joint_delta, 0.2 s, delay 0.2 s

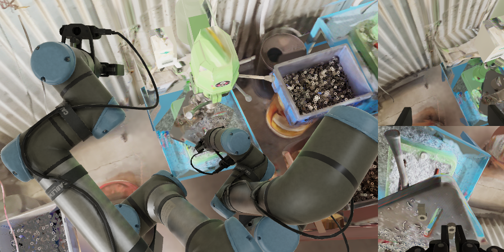R joints -34 -95 -156 7 83 192, 341 -10 35, 31 28 -91, -67 74 0, 11. L joints -45 -53 -110 -85 71 39, 373 281 440, 50 2 -87, 3 -100 0, 87. Camera -92 5 1226, 37 4 -93, 6 -100 -1

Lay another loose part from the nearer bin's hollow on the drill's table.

R496443505553502497491
